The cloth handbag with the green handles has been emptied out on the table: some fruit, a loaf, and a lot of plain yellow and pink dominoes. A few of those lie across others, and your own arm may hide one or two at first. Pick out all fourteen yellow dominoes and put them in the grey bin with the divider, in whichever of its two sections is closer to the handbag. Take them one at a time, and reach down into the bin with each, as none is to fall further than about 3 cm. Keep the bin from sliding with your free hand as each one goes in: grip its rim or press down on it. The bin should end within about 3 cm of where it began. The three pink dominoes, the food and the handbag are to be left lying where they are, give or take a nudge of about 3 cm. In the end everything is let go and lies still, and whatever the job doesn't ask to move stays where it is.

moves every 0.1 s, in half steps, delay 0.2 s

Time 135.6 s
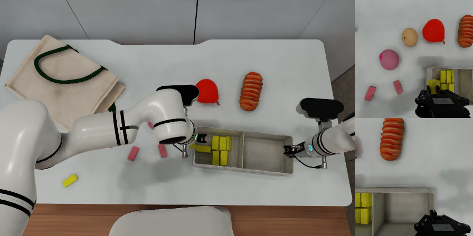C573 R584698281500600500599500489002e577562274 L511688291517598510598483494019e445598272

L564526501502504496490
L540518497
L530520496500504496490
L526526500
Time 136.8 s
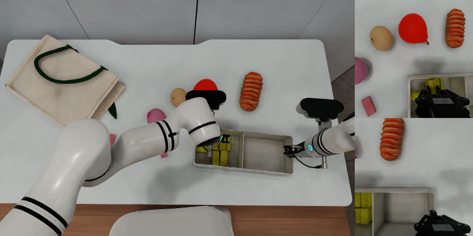C573 R584698281500600500599500489002e577562274 L528701294521597512597480488019e464601265

L506514498e510494499
L506506500
L504502498
L502500498
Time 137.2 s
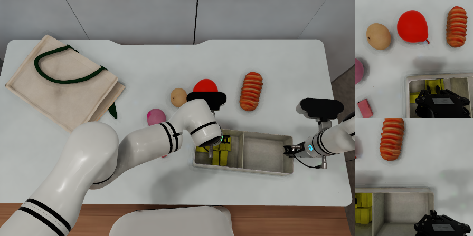C573 R584698281500600500599500489002e577562274 L529703294522597511597480488019e466601264

hold
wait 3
L502500498500500498514
L502500498502500500514
L498498504502500500512
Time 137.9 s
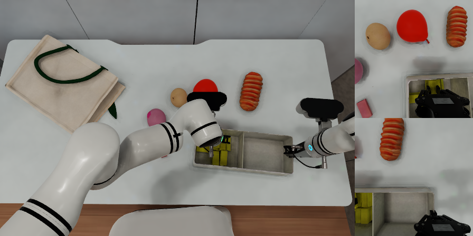C573 R584698281500600500599500489002e577562274 L530704293522597511597479488020e466601264

L498496502
L492480497
L488466497500502502500
L468446495500506502500e459454539
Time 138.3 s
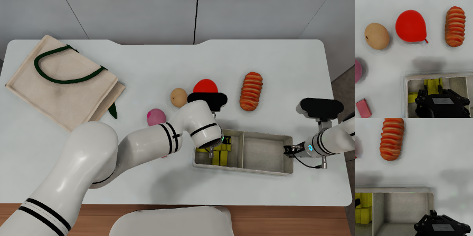C573 R584698281500600500599500489002e577562274 L529703293522597511597479488032e465600265

L455430490500508502500e440440547
L438438493502510504500
L434454497504508504500
L450476496502504504500
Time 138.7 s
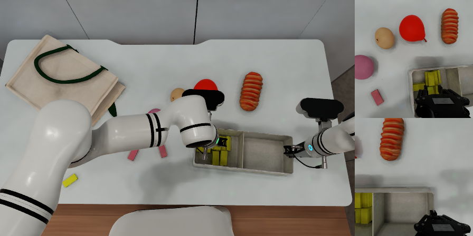C573 R584698281500600500599500489002e577562274 L522690289522597509596480481032e455592272

L450486496502506502500
L439488487500510502500
L427492488500508504500
L425498488500508504500
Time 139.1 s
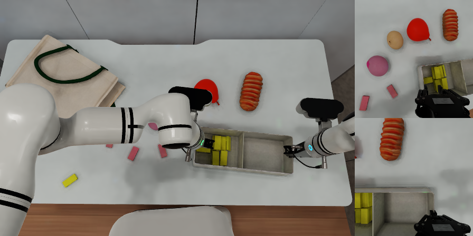C573 R584698281500600500599500489002e577562274 L513686287520598509595482476032e446588275

L425504486500510504500e436504497
L427506486500510504500e436508493
L427510484500508504500
L427512484500508504500
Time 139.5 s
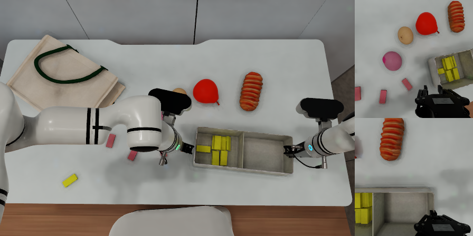C573 R584698281500600500599500489002e577562274 L499686284518598507593485468032e434586276

L427514484500510504500
L429514484500510504500
L429514484500508504500
L429514484500508504500e440510475
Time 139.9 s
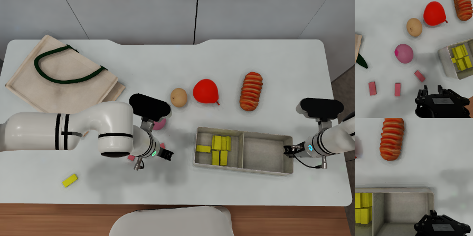C573 R584698281500600500599500489002e577562274 L485688281516599505591487460032e422587274

L427514482500508504500e438514469
L427516480500508504500
L427516480500508504500
L429514482500508504500
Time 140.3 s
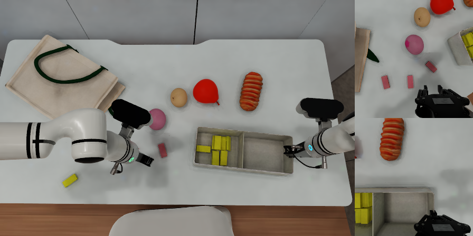C573 R584698281500600500599500489002e577562274 L471691278514599504588490453032e411587269

L429514482500510504500
L429514482500510504500e447506458
L429514480498508504500e447510454
L428516476498506504500
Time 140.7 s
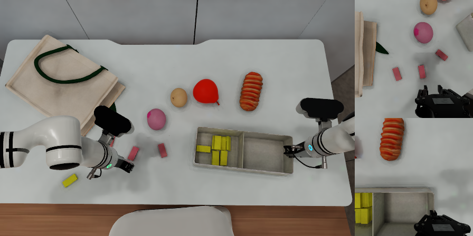C573 R584698281500600500599500489002e577562274 L458694275511599504583492445032e402586264

L428516476498506504500
L429514478500508504500
L429514478500508504500e461496455
L429514478500510504500e462500451
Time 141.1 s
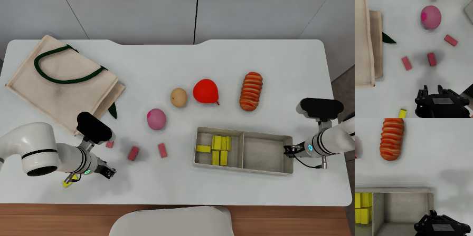C573 R584698281500600500599500489002e577562274 L444697272509600502579494439032e393586256

L428516476498508504500
L429516480498506504500
L433516481500506504500
L439514481500508504500e477500462
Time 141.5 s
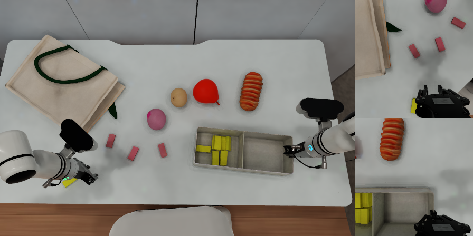C573 R584698281500600500599500489002e577562274 L430700268507600501573496432032e387585248

L461508485e484506469
L469510484498502502500
L471510486498506502500
L475506490
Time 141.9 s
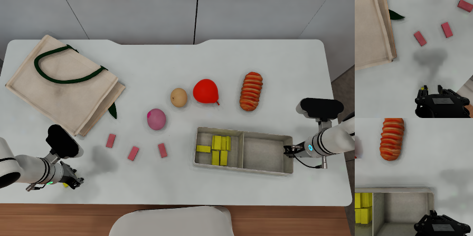C573 R584698281500600500599500489002e577562274 L420702266504600501569498428032e383584242

L481506492500504502500
L483506491500508502500
L483506491500506502500
L485506493500504502500e495510486
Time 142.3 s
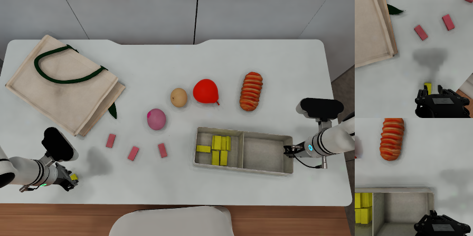C573 R584698281500600500599500489002e577562274 L415704265503600501566498425032e383583240

L485508493500506504500e497512486
L491508489498506502500
L497510492498506502500
L498512494
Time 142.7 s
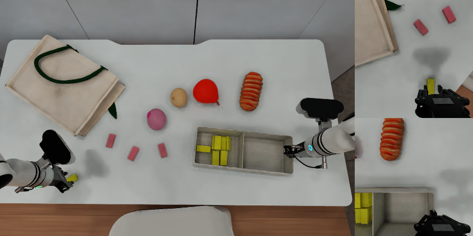C573 R584698281500600500599500489002e577562274 L412705264501600501562500421032e382584239

L502508496
L502504496
L502502496
L502500496
